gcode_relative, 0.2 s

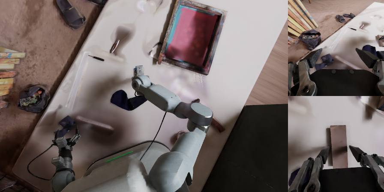R 439 -282 25, 25 -7 -96, -29 -96 -1, 67. L 296 207 234, 80 -12 -59, -15 -99 0, 101. Camera 236 -222 1321, 6 -3 -100, -37 -93 0

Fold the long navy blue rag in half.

T1 G91 G1 X-1.7 Y0.2 Z12.0 A0.0 B0.0 C0.0 S67.6
